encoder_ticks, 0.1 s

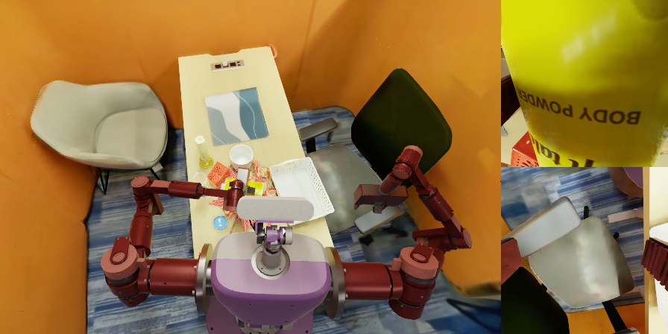R joints 158 -46 55 116 -107 125 -125, 308 -417 165, -2 -2 -100, 3 100 -3, 92. L joints 7 77 -4 -113 -47 96 3, 416 87 60, 34 -6 -94, -93 14 -35, 92. Camera -91 45 1225, 47 1 -88, 2 -100 0
3844,1521,2679,3367,832,3470,627,92,2129,2926,2007,767,1515,3142,2082,92

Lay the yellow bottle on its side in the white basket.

3844,1521,2679,3367,832,3470,627,92,2131,2925,2008,768,1517,3140,2082,68
